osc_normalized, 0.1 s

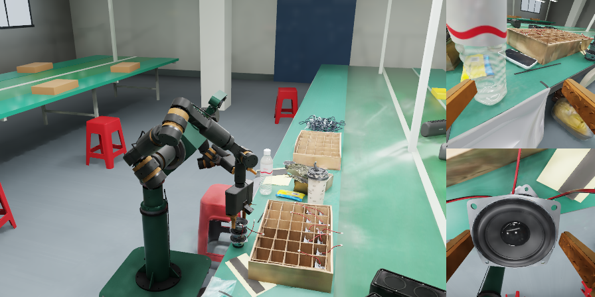R 517 -359 113, -1 0 -100, -32 -95 1, 72. L 467 124 98, 77 -59 -22, -59 -80 10, 72. Base. Camera 778 -1672 897, -23 91 -34, 97 24 0

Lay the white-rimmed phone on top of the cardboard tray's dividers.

[-0.001, -0.002, 0.039, 0.000, 0.000, 0.000, -1.00, 0.000, 0.000, 0.000, 0.000, 0.000, 0.000, -1.00, 0.000, 0.000, 0.000]
